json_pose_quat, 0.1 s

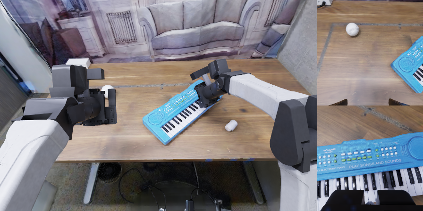R 506 -123 83, 51 32 -80, 53 -84 0, 0. L 334 253 226, 73 2 -68, 2 -100 -1, 74. Camera 0 63 634, 69 1 -73, -1 -100 -3
{"right": {"position": [0.506, -0.123, 0.083], "rotation": [0.088, -0.911, -0.264, -0.304], "gripper": 0.000}, "left": {"position": [0.334, 0.253, 0.226], "rotation": [0.007, -0.917, -0.005, -0.399], "gripper": 0.074}}

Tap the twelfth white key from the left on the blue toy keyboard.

{"right": {"position": [0.502, -0.121, 0.076], "rotation": [0.089, -0.913, -0.268, -0.294]}}
